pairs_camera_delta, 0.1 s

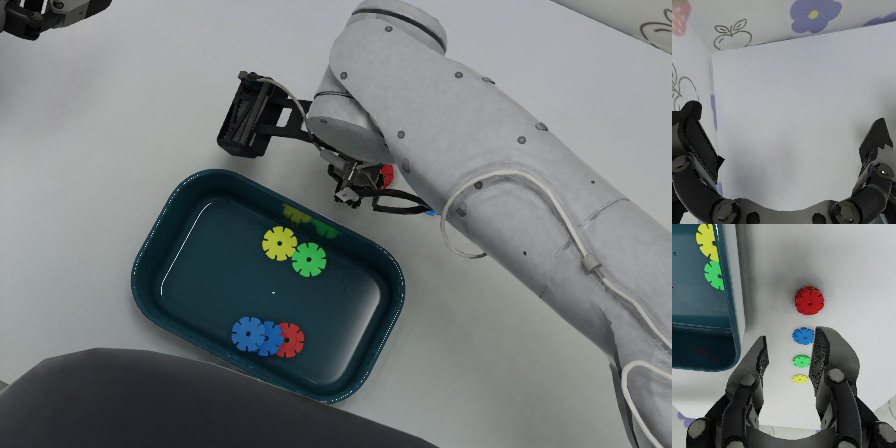R 24 -51 968, -4 21 98, 34 -92 21, 37. L -236 -228 851, 48 -55 69, 80 59 -9, 121. Camera 1037, 0 -18 -98

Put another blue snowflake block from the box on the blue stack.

R: position x=-16 y=+18 z=-22 rotation rx=-0.7 ry=-3.9 rz=-16.6 grip=-1
